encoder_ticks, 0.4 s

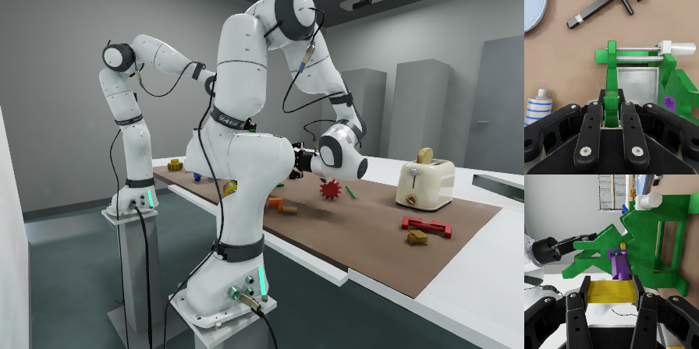R joints 29 7 -30 -145 90 88 -60, 407 -140 159, -1 100 -1, -2 -1 -100, 51. L joints -21 -17 -22 -133 4 128 -43, 415 110 209, 26 2 -97, 3 -100 -1, 17. Camera -346 -914 327, 62 75 -22, 77 -64 0
2375,2124,1706,395,3075,3047,1367,51,1806,1851,1798,539,2096,3505,1561,17

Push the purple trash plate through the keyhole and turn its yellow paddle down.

2384,2122,1716,393,3091,3058,1370,11,1801,1873,1794,523,2083,3520,1558,0
